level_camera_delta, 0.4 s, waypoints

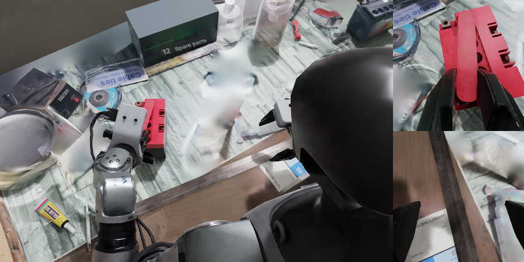R 155 623 301, -69 71 -13, -16 2 99, 80. L -119 607 313, 12 62 78, 97 9 -23, 20. Camera 701, 0 89 46, 100 0 0

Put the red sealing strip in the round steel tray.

R498486506499504509502 L502504498499500499480
